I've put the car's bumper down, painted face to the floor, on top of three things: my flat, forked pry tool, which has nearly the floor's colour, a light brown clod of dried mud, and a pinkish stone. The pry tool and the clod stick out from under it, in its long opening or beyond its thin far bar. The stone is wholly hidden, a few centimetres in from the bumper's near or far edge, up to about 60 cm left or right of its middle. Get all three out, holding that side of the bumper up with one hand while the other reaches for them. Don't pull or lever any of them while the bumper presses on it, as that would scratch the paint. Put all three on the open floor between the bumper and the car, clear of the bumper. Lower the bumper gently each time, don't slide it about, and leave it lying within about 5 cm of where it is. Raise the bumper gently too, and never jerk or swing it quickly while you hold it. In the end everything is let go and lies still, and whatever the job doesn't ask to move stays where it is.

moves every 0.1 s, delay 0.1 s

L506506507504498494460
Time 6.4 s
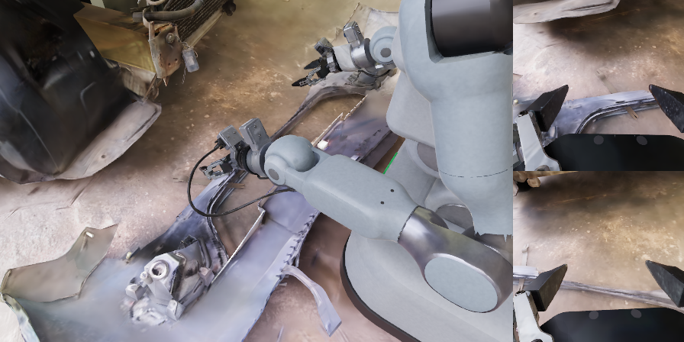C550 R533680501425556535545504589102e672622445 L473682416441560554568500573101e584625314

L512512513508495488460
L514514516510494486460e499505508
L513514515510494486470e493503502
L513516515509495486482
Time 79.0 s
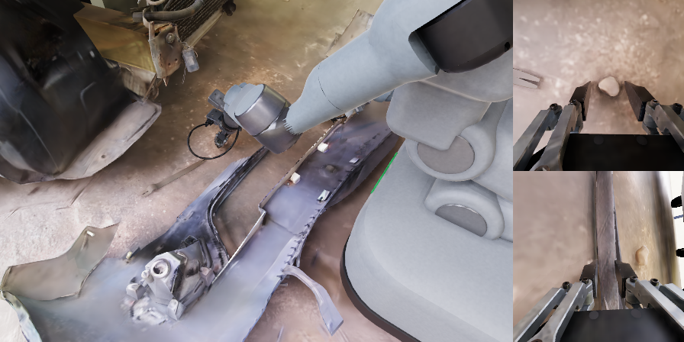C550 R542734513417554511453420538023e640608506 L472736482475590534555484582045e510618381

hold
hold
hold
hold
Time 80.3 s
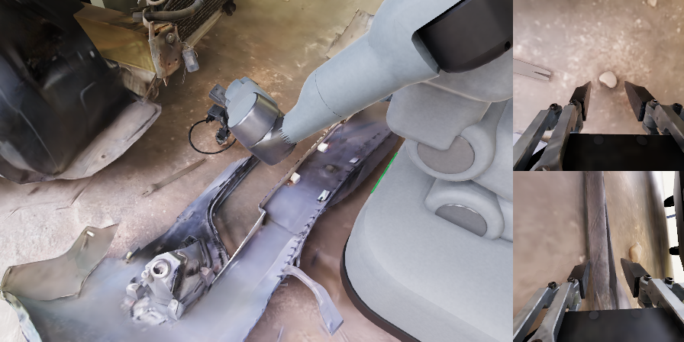C550 R542731515415550513457418538043e640608506 L473729480475590534555484582045e507618373

R526504484498498495500 L503489497
R521504485498498495500 L503491498
R517507484497498495500 L503495500
R515509483497498495500 L502497499
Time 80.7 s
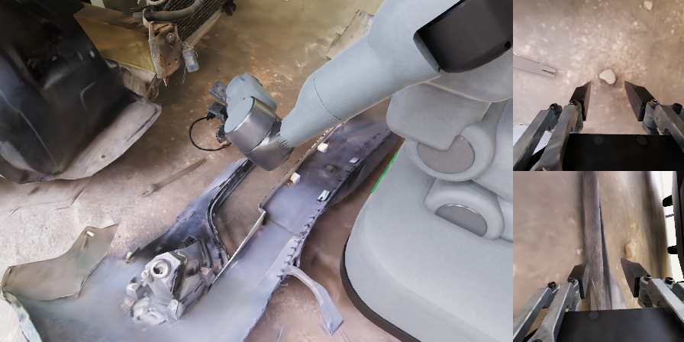C550 R546727516415550514457418537043e644604508 L474725478475590535555484582045e506618370

R515509486498498495500 L501497498
R514508486498498496500 L500496498
R514508486497498496500 L501497499
R513511486497498495500 L501498500
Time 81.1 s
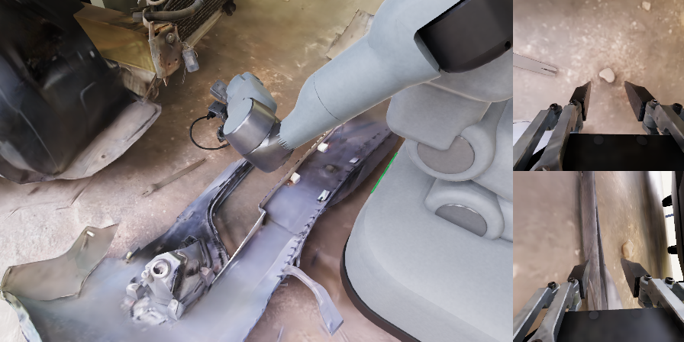C550 R547724516415550514458418538043e646602508 L475724478475590535555484582045e505618369

R512514486498498495500
R510514486498497496500
R511514486498497496500
R511515486498498496500
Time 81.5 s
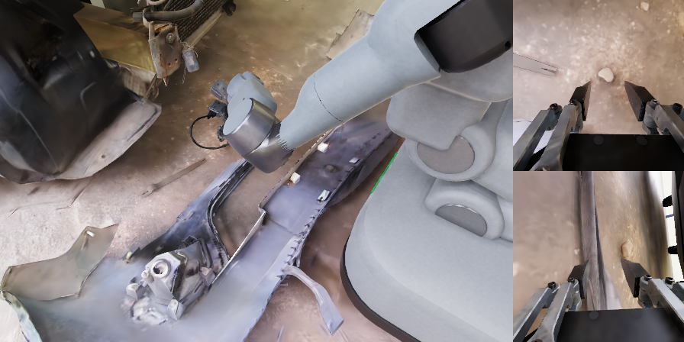C550 R547724516415550513457418538043e646601509 L475724478475590535555484582045e505618369

R511515485498498495500
R509511489498499496500
R505505494
R504503497
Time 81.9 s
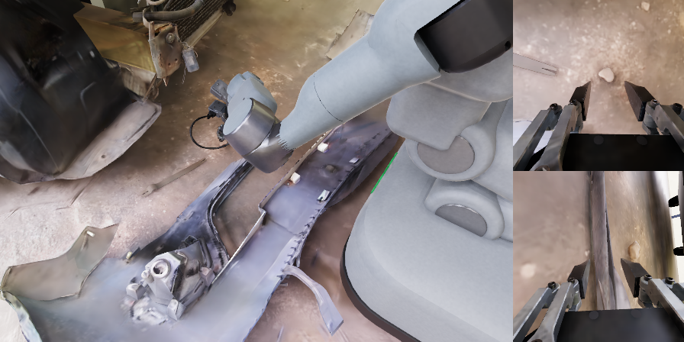C550 R549727513416553511454420538043e647602508 L475724478475590535555484582045e505618369

R503502498
R502501499
hold
hold
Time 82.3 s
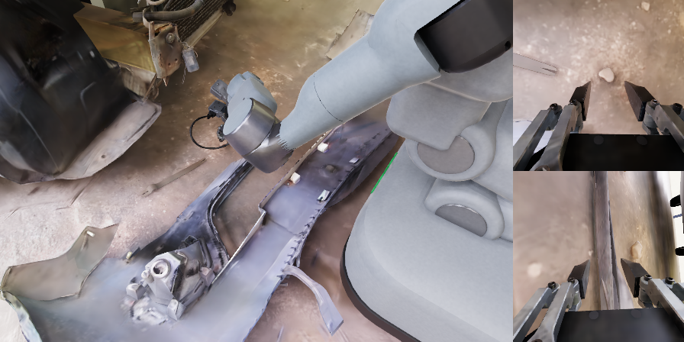C550 R550727512417554511453420539043e647602508 L475724478475590535555484582045e505618368

hold
R503493499 L504495495
R506486499 L509491489
R512475498 L517483482
R515466496 L524476477
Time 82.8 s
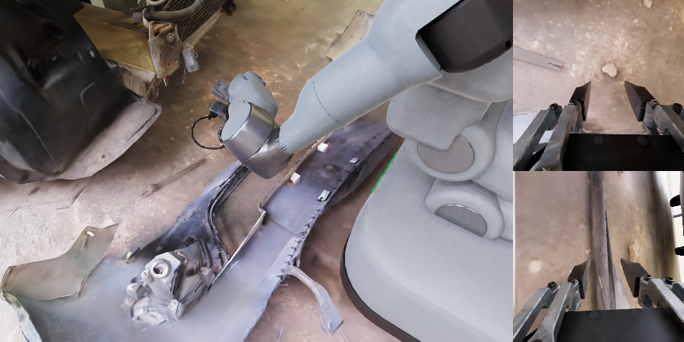C550 R552723512417554511453420539043e650598510 L477722474475591534555485582045e504618364

R518460494 L528471476
R518458492 L530470476
R510474492 L524476483
R502492494 L516484490e504502482
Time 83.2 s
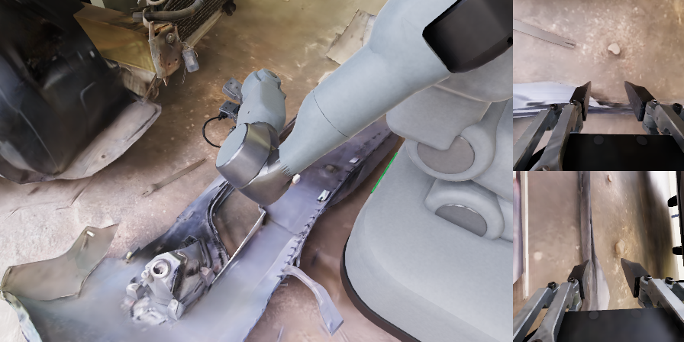C550 R559709512417554512453420538043e657585514 L486712463474591533555485582045e503617350

R498500496 L510489494e505503488
L507493494
L506494495
L504494496
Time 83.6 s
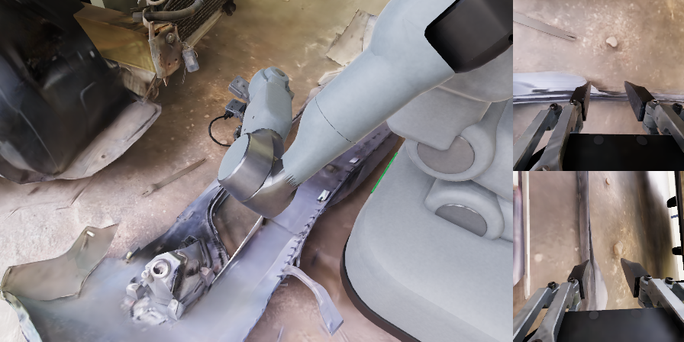C550 R559707511417554511453420539043e658584514 L490708459475591534555484582045e504618345

L504495496
L504495496
L504496496
L503497497
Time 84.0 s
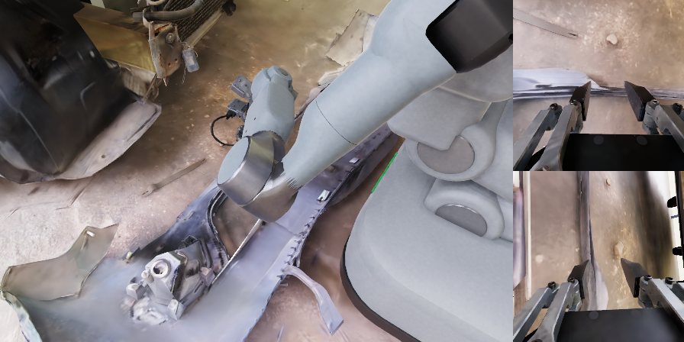C550 R559708511417554511453421539043e658584514 L491706458475591534555484582045e504617343

L501498499
hold
hold
hold
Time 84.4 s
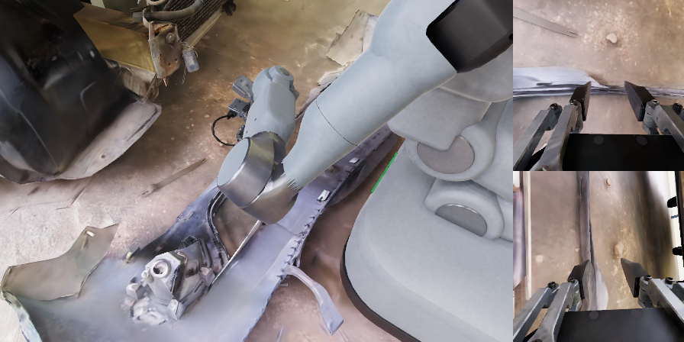C550 R559708511417554511453421539043e658584514 L492705457475591534555484582045e504617342

hold
hold
hold
hold
